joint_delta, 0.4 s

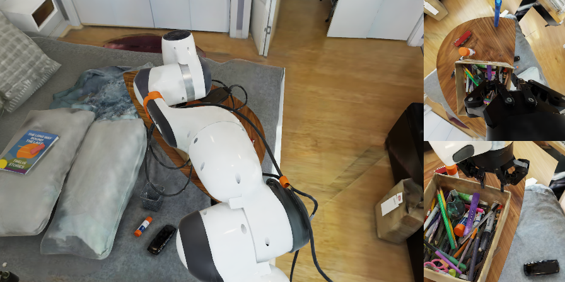R joints 7 15 1 -88 -2 100 -27, 623 77 154, -7 -5 -100, -58 81 1, 35. Camera -9 102 949, 59 -9 -80, -14 -99 0

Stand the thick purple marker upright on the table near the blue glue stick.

R495631496672490452480499
